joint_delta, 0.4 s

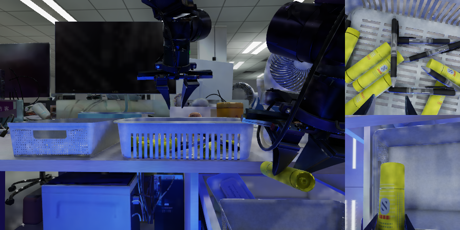R joints 33 72 29 -17 9 37, 244 -170 18, 47 13 -87, -4 -98 -17, 23. L joints -42 135 132 -64 -21 -45, 442 -14 119, 48 3 -87, 12 -99 3, 29. Camera -31 -9 103, 100 1 -2, 1 -100 0

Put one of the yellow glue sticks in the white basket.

R500513479542504502477 L500495494510489499501
